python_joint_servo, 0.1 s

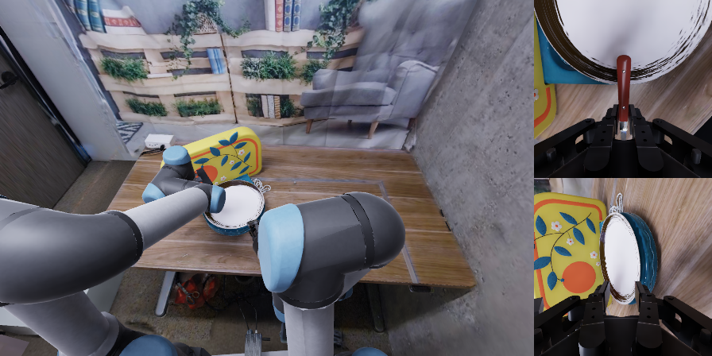R joints -164 -65 150 -234 -79 84, 406 55 138, 76 41 -50, -44 -24 -86, 32. L joints -192 -81 119 -128 -90 43, 495 283 110, 0 0 -100, -82 -57 0, 13. Camera -54 -15 907, 68 3 -73, 5 -100 0
right.servo_j([-2.861, -1.135, 2.617, -4.085, -1.382, 1.463])
right.gripper.move(0.032)
left.servo_j([-3.346, -1.407, 2.072, -2.237, -1.575, 0.754])
left.gripper.move(0.013)

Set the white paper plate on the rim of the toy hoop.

left.servo_j([-3.499, -1.251, 1.894, -2.213, -1.576, 1.006])
left.gripper.move(0.000)
